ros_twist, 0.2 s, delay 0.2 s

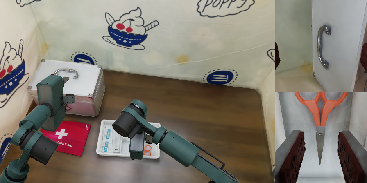R 435 -33 44, 1 0 -100, -100 5 -1, 23. L 551 216 241, 86 -10 -50, -49 5 -87, 60. Camera 63 -44 924, 58 2 -82, 4 -100 0

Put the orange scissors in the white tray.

right_twist: {linear: {x: -0.002, y: -0.027, z: 0.105}, angular: {x: 0.00, y: 0.00, z: 0.00}}
right_gripper: {position: 0.023}
left_twist: {linear: {x: 0.000, y: 0.000, z: 0.000}, angular: {x: 0.00, y: 0.00, z: 0.00}}
left_gripper: {position: 0.060}
